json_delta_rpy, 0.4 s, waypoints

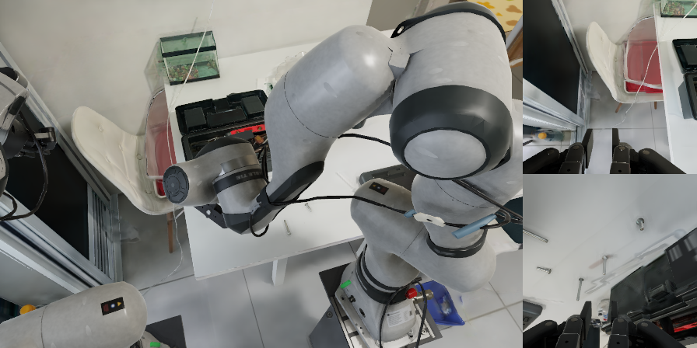R 325 -90 134, 37 -52 -77, 81 58 0, 25. L 358 340 394, 48 0 -88, -2 -100 -1, 24. Camera -170 38 934, 53 -16 -83, -29 -96 0

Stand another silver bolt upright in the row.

{"right": {"position": {"x": -7.1, "y": -93.8, "z": 71.7}, "rotation": {"roll": 13.7, "pitch": 9.5, "yaw": -27.5}}, "left": {"position": {"x": 12.8, "y": -158.2, "z": -58.1}, "rotation": {"roll": -0.6, "pitch": 16.0, "yaw": 0.2}, "grip": 0.29}}
